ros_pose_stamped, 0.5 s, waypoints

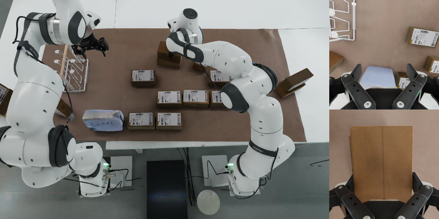R 666 -23 90, 14 24 -96, 96 -27 7, 88. L 460 344 318, -1 0 -100, 16 -99 0, 88. Camera -140 10 1135, 37 1 -93, -1 -100 -1
right_pose: {position: {x: 0.6658, y: -0.0229, z: 0.0902}, orientation: {x: -0.785, y: -0.603, z: -0.130, w: 0.055}}
right_gripper: {position: 0.0884}
left_pose: {position: {x: 0.4602, y: 0.3440, z: 0.3176}, orientation: {x: 0.997, y: 0.079, z: -0.004, w: 0.001}}
left_gripper: {position: 0.0878}

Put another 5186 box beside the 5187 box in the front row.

right_pose: {position: {x: 0.6654, y: -0.0117, z: 0.0920}, orientation: {x: -0.772, y: -0.617, z: -0.122, w: 0.097}}
left_pose: {position: {x: 0.4608, y: 0.3440, z: 0.3186}, orientation: {x: 0.997, y: 0.081, z: -0.002, w: 0.000}}
left_gripper: {position: 0.0884}
